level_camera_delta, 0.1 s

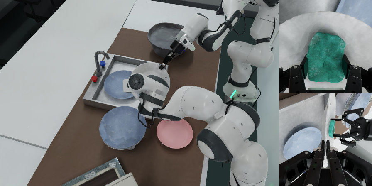R 122 951 961, -60 67 -43, -24 -66 -71, 6. L 27 1031 880, 12 80 59, -73 -33 60, 57. Camera 1192, 0 77 63, 100 0 0

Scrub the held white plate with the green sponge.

R501501503500500500494 L525490523500500499460
